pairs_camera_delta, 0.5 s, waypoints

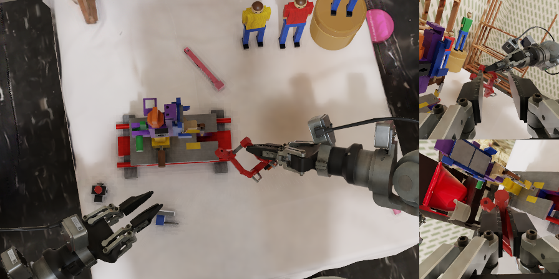R 76 17 1209, -91 -13 40, 42 -25 87, 10. L -95 103 1121, 81 -56 15, 53 59 -61, 26. Camera 1359, 0 -24 -97

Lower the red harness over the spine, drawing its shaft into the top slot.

R: position x=-49 y=+24 z=-39 rotation rx=-6.0 ry=-12.8 rz=-1.8 grip=-10 | L: position x=+0 y=+0 z=+0 grip=-1
